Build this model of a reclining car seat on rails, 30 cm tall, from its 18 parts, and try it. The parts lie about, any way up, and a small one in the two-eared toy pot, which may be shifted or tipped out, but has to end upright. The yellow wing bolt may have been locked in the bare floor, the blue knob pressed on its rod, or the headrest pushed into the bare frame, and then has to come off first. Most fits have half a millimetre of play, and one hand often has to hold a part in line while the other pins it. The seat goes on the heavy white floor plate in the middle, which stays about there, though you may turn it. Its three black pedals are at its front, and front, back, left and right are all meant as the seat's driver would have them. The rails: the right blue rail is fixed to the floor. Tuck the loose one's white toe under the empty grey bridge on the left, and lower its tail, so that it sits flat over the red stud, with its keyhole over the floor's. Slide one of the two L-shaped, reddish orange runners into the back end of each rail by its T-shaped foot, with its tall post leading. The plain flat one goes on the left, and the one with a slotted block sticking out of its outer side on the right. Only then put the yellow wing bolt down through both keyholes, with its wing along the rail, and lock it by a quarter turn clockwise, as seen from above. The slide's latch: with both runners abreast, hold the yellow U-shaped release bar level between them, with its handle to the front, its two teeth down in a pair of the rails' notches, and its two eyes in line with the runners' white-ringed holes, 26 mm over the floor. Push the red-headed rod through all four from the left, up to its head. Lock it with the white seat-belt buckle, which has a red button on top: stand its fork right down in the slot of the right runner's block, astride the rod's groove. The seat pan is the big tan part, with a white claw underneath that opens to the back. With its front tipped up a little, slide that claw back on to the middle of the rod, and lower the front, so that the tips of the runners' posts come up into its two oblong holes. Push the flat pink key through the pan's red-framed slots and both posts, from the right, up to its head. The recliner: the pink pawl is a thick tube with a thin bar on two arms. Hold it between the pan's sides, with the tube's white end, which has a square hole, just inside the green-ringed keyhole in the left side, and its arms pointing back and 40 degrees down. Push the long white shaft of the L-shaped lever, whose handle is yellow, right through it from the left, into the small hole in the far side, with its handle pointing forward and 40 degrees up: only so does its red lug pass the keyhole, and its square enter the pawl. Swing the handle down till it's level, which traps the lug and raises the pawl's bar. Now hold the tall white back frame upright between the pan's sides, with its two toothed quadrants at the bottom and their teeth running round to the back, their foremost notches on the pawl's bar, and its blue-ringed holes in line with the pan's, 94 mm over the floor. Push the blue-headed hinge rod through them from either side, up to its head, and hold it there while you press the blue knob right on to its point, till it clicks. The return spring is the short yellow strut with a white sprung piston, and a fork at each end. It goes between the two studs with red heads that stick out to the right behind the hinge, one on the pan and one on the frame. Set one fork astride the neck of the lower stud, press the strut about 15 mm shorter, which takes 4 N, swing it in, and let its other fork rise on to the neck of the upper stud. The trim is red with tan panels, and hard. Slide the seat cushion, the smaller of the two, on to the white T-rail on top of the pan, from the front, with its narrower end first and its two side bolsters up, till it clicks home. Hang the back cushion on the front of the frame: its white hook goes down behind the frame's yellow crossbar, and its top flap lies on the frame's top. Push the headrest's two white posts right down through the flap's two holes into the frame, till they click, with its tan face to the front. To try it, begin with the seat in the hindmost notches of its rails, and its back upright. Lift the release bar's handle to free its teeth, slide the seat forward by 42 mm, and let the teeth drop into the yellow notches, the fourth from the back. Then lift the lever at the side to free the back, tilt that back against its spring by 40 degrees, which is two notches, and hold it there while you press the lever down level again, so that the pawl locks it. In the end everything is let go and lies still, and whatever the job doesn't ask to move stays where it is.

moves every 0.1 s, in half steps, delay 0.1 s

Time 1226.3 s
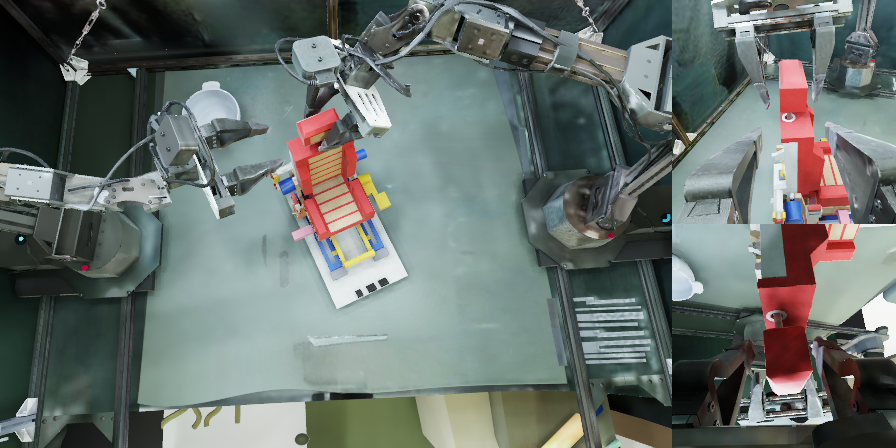C575 R487650327441574467540492409048 L474644322589519541542500409051

R498472504501500508500 L510526503501500508500
R498472504501500508500 L510526503503500510500
R498474504504500506500 L510526505503498508500
R498472506504502506500 L510528505503498508500
